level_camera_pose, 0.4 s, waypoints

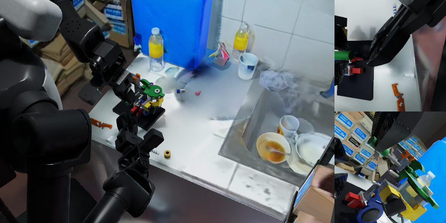R -145 964 814, -18 11 98, 72 70 6, 15. L -133 895 822, 14 97 19, -81 0 58, 13. Camera 1068, 0 76 65, 100 0 0
R464741454482511598572570506015 L467724455514597519419500558013

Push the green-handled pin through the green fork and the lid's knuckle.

R464741454482510598572570506015 L468723457514597521419499558000
